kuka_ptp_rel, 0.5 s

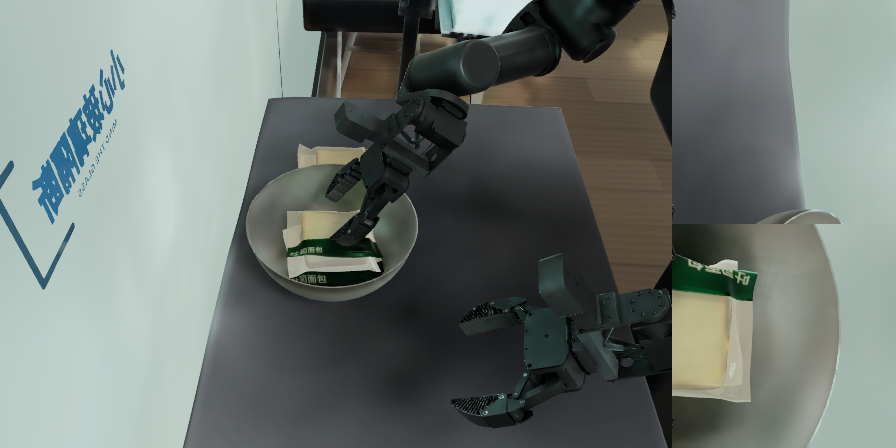R joints -10 -22 35 -108 -58 50 -49, 441 -71 129, 61 10 -79, 17 -99 0, 92. L joints 57 11 4 -143 7 26 -2, 267 232 198, 80 -11 -59, -14 -99 -1, 105. Camera 383 639 875, 5 -69 -73, -100 -8 1

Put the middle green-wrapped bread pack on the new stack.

R: PTP_REL {A1 0.04, A2 0.14, A3 1.21, A4 2.07, A5 1.91, A6 -2.13, A7 1.58}
R: GRIP(82.8)
